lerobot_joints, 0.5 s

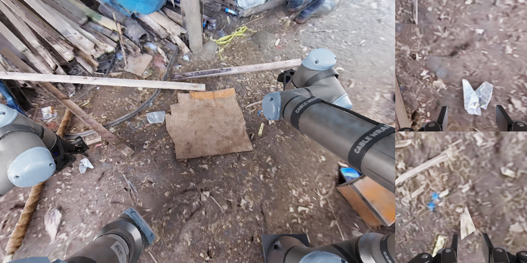R joints -80 -106 -113 -52 90 15, 539 -347 59, 0 0 -100, -9 -100 0, 31. L joints -48 -80 -135 -55 90 184, 344 438 92, 0 -1 -100, -62 79 -1, 59. Camera 148 7 748, 42 -1 -91, -2 -100 0
{"right_j1.pos": -80.2, "right_j2.pos": -105.9, "right_j3.pos": -112.7, "right_j4.pos": -51.6, "right_j5.pos": 90.1, "right_j6.pos": 14.8, "right_grip.pos": 36, "left_j1.pos": -47.8, "left_j2.pos": -79.7, "left_j3.pos": -135.2, "left_j4.pos": -55.4, "left_j5.pos": 89.6, "left_j6.pos": 184.0, "left_grip.pos": 67}

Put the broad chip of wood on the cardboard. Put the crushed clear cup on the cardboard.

{"right_j1.pos": -80.1, "right_j2.pos": -105.9, "right_j3.pos": -112.7, "right_j4.pos": -51.5, "right_j5.pos": 90.1, "right_j6.pos": 14.8, "right_grip.pos": 35, "left_j1.pos": -45.4, "left_j2.pos": -79.9, "left_j3.pos": -137.3, "left_j4.pos": -52.8, "left_j5.pos": 89.9, "left_j6.pos": 187.8, "left_grip.pos": 66}
